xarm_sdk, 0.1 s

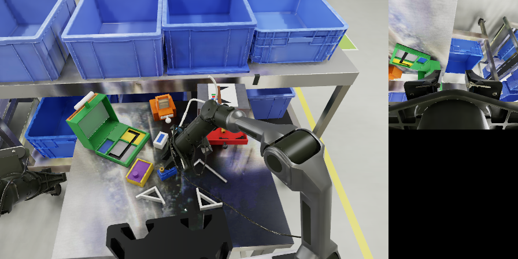R 337 12 78, -10 65 -75, 99 16 1, 23. L 268 332 162, 64 8 -76, -12 99 1, 43. Camera -116 -6 739, 65 -9 -76, -14 -99 0
right.set_servo_cartesian([337.2, 12.0, 78.0, 179.3, -41.1, 99.4])
right.set_gripper_position(225)
left.set_servo_cartesian([267.6, 332.3, 161.8, 179.3, 40.4, -173.7])
left.set_gripper_position(433)

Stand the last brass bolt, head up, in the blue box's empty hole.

right.set_servo_cartesian([354.2, -35.2, 101.8, 168.0, -31.8, 112.7])
right.set_gripper_position(216)
left.set_gripper_position(442)
